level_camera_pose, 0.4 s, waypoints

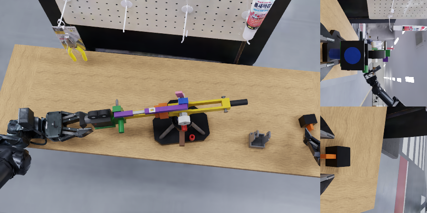R 500 997 299, -11 49 86, 99 0 13, 57. L -219 934 304, 100 -5 7, 7 1 -100, 32. Camera 1164, 0 93 36, 100 0 0
R625749325489549586599500513057 L445733326600495507507501400032

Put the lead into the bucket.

R624754334488549586599500513051 L445733326600495507507501400033
